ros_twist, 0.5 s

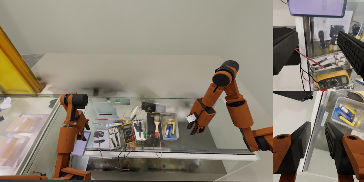R 375 -269 344, -1 -1 -100, 97 25 -1, 24. L 423 304 186, 0 -1 -100, 100 -4 0, 61. Base. Camera 59 1 933, 70 0 -71, 1 -100 0

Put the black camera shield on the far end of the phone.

right_twist: {linear: {x: 0.000, y: 0.000, z: 0.000}, angular: {x: 0.00, y: 0.00, z: 0.00}}
right_gripper: {position: 0.026}
left_twist: {linear: {x: 0.000, y: 0.000, z: 0.000}, angular: {x: 0.00, y: 0.00, z: 0.00}}
left_gripper: {position: 0.063}
cmd_vel: {linear: {x: 0.051, y: -0.008}, angular: {z: -0.040}}
